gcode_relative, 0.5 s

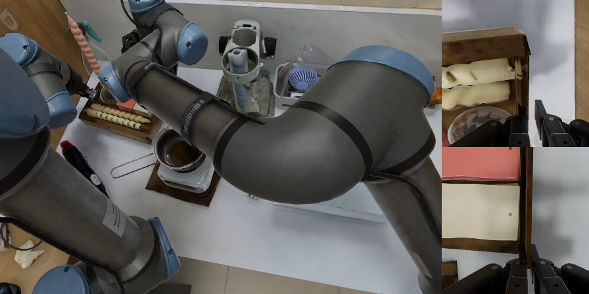R 569 292 59, -2 8 -100, 99 -16 -3, 5. L 516 529 64, 32 10 -94, 22 96 17, 12. Camera 74 -14 753, 42 16 -89, 17 -98 -9

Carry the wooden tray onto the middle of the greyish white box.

T1 G91 G1 X0.0 Y-1.7 Z9.5 A0.0 B0.0 C0.0 S0.0
T2 G91 G1 X-0.9 Y-1.7 Z8.1 A0.0 B0.0 C0.0 S0.1
